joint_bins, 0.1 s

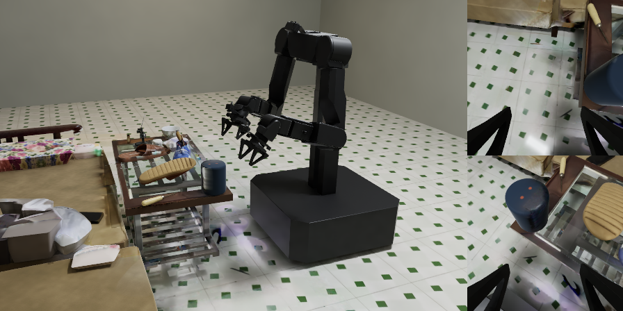R joints -17 -4 41 -96 -4 -12 68, 537 86 199, 59 36 -73, 52 -85 0, 79. L joints 10 -16 11 98 15 -1 -70, 573 363 186, 64 9 -77, 14 -99 0, 79. Torso joints 180. Base. Camera 1182 1864 794, -33 -88 -34, -94 35 0

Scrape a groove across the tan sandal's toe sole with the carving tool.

128 128 128 128 128 128 128 205 128 128 128 128 128 128 128 203 128 131 126 128
